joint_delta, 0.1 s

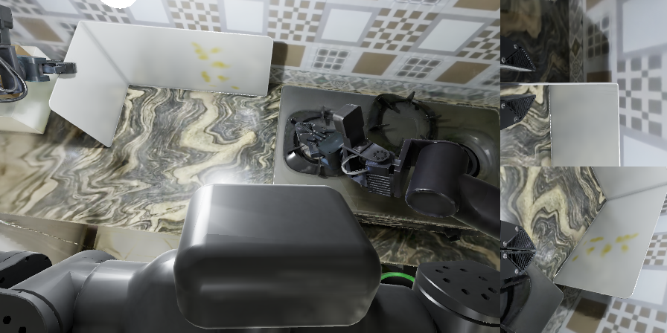R joints -37 -79 54 -145 -80 29 -23, 384 -97 314, 59 54 -60, 67 -74 0, 0. L joints -114 87 -116 -85 86 42 -6, 522 571 312, 62 -3 -78, -5 -100 0, 30. Camera 86 10 959, 28 2 -96, 9 -100 0

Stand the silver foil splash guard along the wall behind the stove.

L500499501501501500500497
